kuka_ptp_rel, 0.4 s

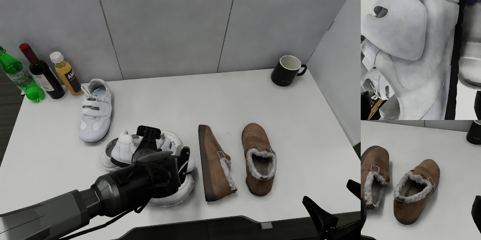R joints 8 0 -24 5 59 -7, 113 -275 245, 86 20 -47, 22 -98 -1, 101. L joints -60 91 -60 41 68 23, 260 123 183, 51 28 -81, -86 26 -45, 101. Camera 26 43 712, 53 -5 -84, -9 -100 0

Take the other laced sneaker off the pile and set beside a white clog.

L: PTP_REL {A1 2.61, A2 2.56, A3 1.06, A4 1.25, A5 -3.09, A6 -0.45}
L: GRIP(101.2)
